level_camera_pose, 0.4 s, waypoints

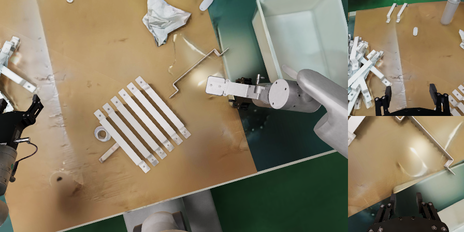R 212 720 113, -20 97 17, 12 -15 98, 37. L -342 601 69, -11 59 80, 99 0 14, 71. Camera 874, 4 100 6, 100 -4 0
R553680278480597517512485598037 L414650267489559580599500514071

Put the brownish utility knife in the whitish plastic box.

R518685262480598506481490598038 L415650267489559580599500514071
